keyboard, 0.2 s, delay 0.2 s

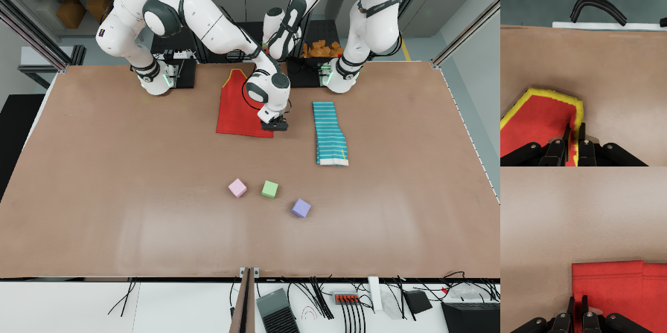R 104 921 538, 0 100 0, -100 0 4, 10. L 92 919 909, 0 100 1, 100 0 2, 12. Camera 937, -1 94 33, 100 2 0

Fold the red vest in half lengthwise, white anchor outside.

R> x10 L> x12
